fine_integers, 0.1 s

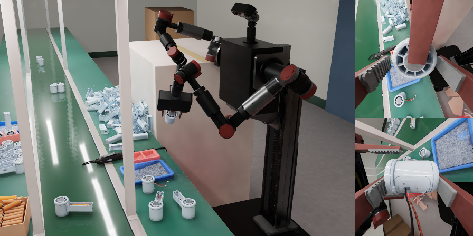R 376 -15 296, 40 64 -66, -11 -68 -72, 64. L 391 18 304, -11 -66 -74, -95 28 -11, 70. Camera 943 1615 903, -32 -88 -34, -94 34 0
37635,-1455,29635,-23034,3380,-4288,6412,39064,1842,30386,14763,-20652,6954,6958

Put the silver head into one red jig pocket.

37811,-2246,30345,-22999,3369,-4333,2385,39484,2144,31479,14784,-20645,6951,7000
